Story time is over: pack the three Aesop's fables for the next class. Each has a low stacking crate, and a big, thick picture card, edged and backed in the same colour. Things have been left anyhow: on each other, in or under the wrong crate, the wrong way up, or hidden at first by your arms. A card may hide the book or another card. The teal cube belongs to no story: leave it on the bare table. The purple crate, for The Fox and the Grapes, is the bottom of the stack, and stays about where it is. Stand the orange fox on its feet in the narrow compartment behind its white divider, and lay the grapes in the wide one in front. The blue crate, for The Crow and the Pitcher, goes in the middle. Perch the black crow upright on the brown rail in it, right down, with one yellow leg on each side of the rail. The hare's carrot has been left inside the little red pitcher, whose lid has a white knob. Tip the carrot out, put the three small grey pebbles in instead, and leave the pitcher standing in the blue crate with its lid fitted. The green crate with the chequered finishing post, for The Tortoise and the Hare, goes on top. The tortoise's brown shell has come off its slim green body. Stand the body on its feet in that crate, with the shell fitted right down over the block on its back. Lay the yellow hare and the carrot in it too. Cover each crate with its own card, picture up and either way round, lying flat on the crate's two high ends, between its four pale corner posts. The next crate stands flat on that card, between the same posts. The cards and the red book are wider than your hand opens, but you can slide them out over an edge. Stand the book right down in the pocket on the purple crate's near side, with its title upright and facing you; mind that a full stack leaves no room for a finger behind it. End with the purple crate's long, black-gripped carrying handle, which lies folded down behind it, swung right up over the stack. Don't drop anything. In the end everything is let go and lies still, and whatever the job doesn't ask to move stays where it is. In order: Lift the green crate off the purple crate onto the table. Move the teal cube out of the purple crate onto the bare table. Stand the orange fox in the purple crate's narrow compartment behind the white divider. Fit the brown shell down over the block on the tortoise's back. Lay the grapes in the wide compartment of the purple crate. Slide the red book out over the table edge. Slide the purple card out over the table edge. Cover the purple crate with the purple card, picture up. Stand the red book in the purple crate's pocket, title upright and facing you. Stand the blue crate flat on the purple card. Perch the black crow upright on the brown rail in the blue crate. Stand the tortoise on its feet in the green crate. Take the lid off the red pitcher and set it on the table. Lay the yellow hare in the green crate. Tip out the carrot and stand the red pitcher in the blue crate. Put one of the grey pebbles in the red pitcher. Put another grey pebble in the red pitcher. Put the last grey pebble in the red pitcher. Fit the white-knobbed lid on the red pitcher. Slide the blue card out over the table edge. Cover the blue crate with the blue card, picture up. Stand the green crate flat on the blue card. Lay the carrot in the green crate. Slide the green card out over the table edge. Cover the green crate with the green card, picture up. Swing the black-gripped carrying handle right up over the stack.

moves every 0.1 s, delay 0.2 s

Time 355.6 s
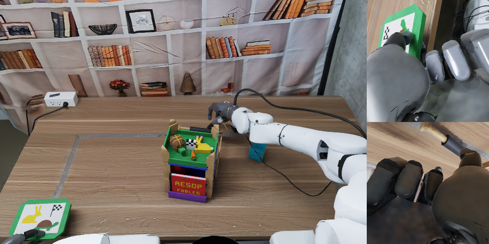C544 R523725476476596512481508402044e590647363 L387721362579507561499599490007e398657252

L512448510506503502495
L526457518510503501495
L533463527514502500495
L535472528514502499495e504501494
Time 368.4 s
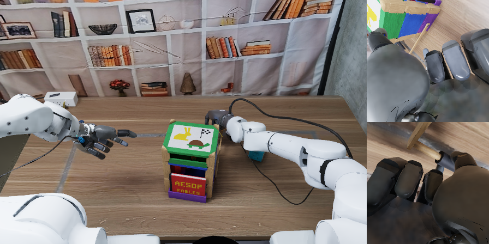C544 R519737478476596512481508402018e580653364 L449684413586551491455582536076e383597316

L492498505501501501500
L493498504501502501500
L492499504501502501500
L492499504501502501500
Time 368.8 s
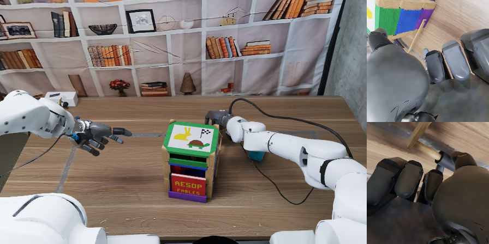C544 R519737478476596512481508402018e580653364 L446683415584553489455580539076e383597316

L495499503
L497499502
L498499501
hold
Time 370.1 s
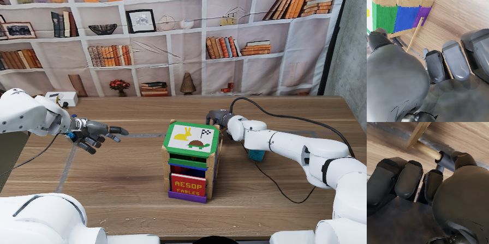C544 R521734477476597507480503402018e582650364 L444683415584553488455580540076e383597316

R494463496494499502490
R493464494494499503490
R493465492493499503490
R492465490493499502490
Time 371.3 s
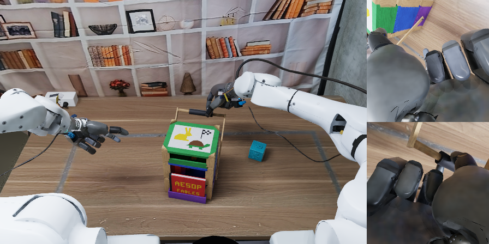C544 R518699463466592478481470406018e596630366 L444683415584553488455580540076e383597316

R491477476493499504490
R491478475493500504490
R491481473496500504490e511499493
R490482472498500503490e513502491
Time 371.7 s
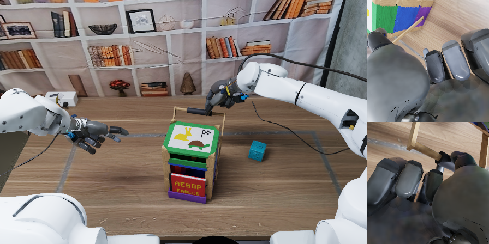C544 R516690454461587470481461410018e601627364 L444683415584553488455580540076e383597316

R490485471500500503490
R490486470501500503490
R490488469503500502490
R490490468505500501490
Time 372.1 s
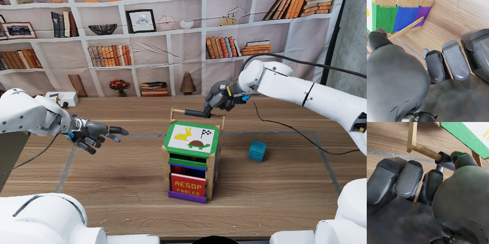C544 R514684443458585470482459411018e606627360 L444683415584553488455580540076e383597316

R490492467507499501490
R491493467509499501490
R494497479505499501490
R494499480504499500490
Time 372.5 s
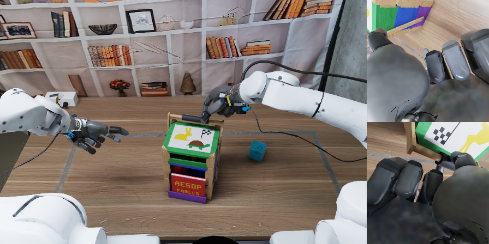C544 R511680430456587479482469407018e612629355 L444683415584553488455580540076e383597316

R494499480505500500490
R493499478505500500490
R496500486
R497501488502499501490
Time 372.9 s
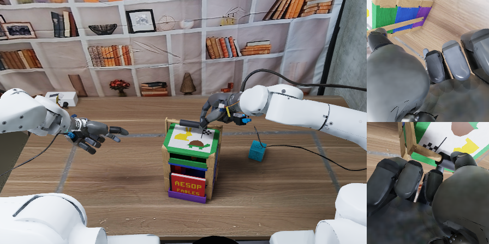C544 R509679424456589485481475405018e615631352 L444683415584553488455580540076e383597316

R497501489503500501490
R496502488503500500490
R497502490
R498502490501500500490
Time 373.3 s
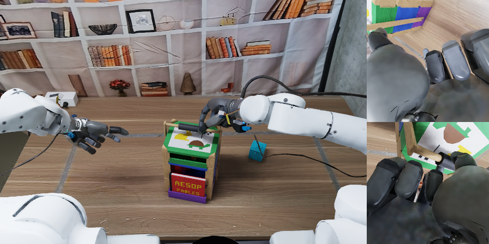C544 R509679420455589489481479404018e616633350 L444683415584553488455580540076e383597316

R498502491502500500490
R498502491e503497497
R498502493501500500490e503495498
R499502496
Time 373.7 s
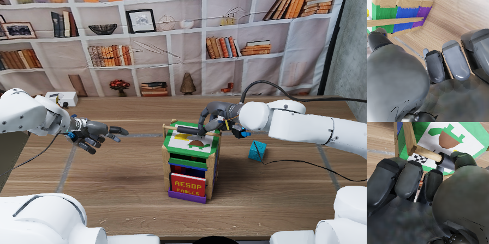C544 R508679417455589492481481404018e616634349 L444683415584553488455580540076e383597316

R500502498
R500501498
R500501498
R500501498
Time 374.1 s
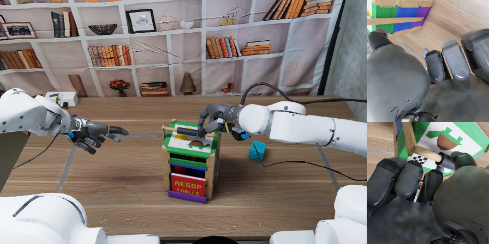C544 R508679416455589492481482403018e617633349 L444683415584553488455580540076e383597316

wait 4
R500501500500500500519
R500501500500500500519
R500501499500500500513
R498498500
R498497501
R498497501
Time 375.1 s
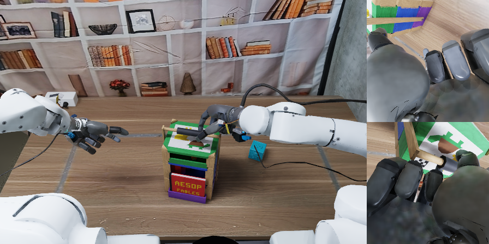C544 R508680416456589491481481404032e617633349 L444683415584553488455580540076e383597316

R499498501
hold
hold
hold
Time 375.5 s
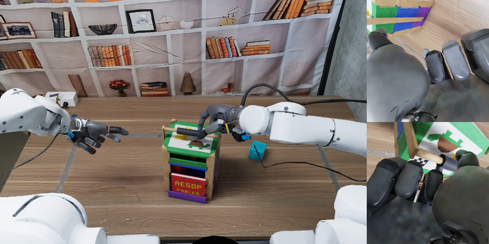C544 R508680416455589492481482403032e617632349 L444683415584553488455580540076e383597316

hold
R504491501
R509482502
R522480503500500500511
R532483503501500500511
R533489503501501500506
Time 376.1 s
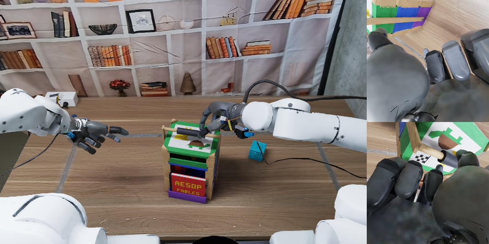C544 R511675416455589491482481403037e620629346 L444683415584553488455580540076e383597316

R532493502500501500515
R535495500500500500515
R539496501500501499507
R527499501
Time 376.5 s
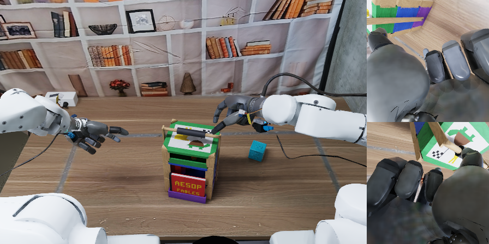C544 R525672417455589492482482403055e627623335 L444683415584553488455580540076e383597316

R526499501500501500515
R532498500500500500515
R540498502500501499507
R530500500e502524473
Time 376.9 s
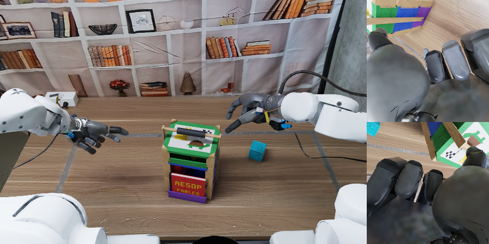C544 R536670418455589492482482403069e631621325 L444683415584553488455580540076e383597316

R532502498499501500510e501522472
R532501498499501500510e501517473
R530501498499501501505e501514476
R525502499
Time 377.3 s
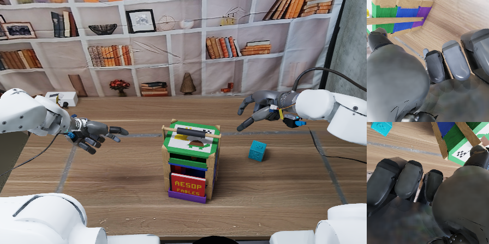C544 R545669418456589492482483403078e633626316 L444683415584553488455580540076e383597316

R518503499
R512502499e499520495
R510501500e498525498
R507500500
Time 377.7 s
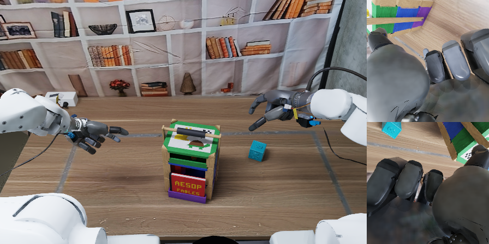C544 R551669418456589492482483403078e633630311 L444683415584553488455580540076e383597316

R508499501
R508499500e497518499
R506500500e496522501
hold
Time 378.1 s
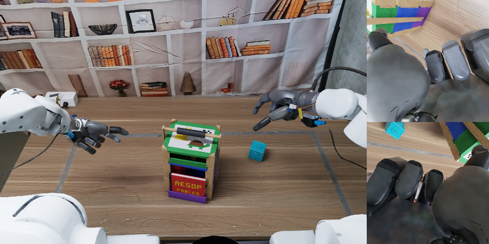C544 R555669418456589492481482403078e632637310 L444683415584553488455580540076e383597316

hold
hold
hold
hold
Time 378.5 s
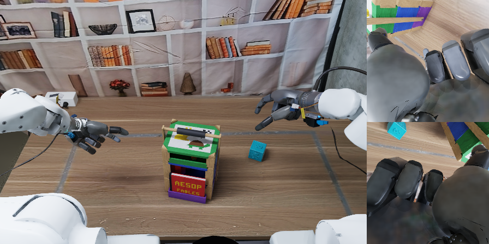C544 R555669419455589492481482403078e631640310 L444683415584553488455580540076e383597316

hold
hold
hold
hold
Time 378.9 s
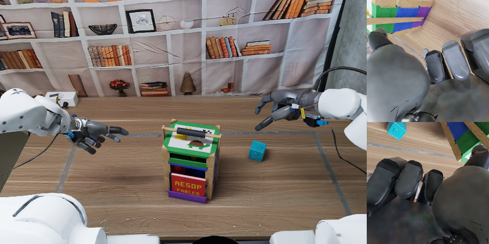C544 R555669418455589492481482403078e631640310 L444683415584553488455580540076e383597316

hold
hold
hold
hold
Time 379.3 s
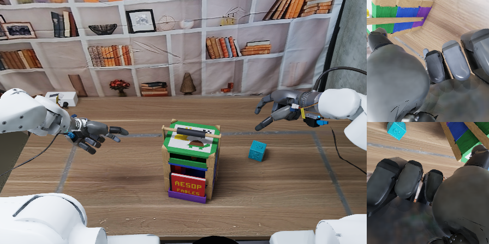C544 R555669418455589492481482403078e631641310 L444683415584553488455580540076e383597316

hold
hold
hold
hold
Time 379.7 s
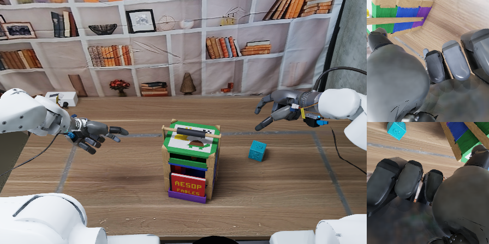C544 R555669418455589492481482403078e631641310 L444683415584553488455580540076e383597316

done
